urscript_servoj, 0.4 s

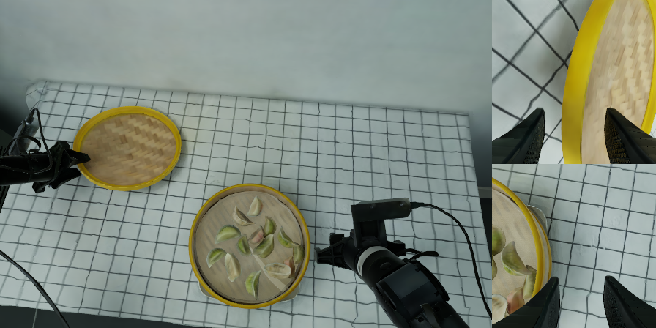R joints 29 74 -54 -13 49 28, 276 -169 180, 43 7 -90, 16 -99 0, 33. L joints 35 117 -78 -47 56 17, 414 425 81, 43 -38 -82, 57 -59 58, 42. Camera 169 0 773, 38 4 -93, 9 -100 -1
servoj([0.5079, 1.2996, -0.9372, -0.2234, 0.8612, 0.4815]) # right
rq_move(171) # right
servoj([0.6148, 2.0415, -1.3653, -0.8257, 0.9805, 0.2950]) # left
rq_move(148) # left

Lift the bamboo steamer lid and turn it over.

rq_move(169) # right
servoj([0.5940, 2.0570, -1.3454, -0.8380, 0.9414, 0.3062]) # left
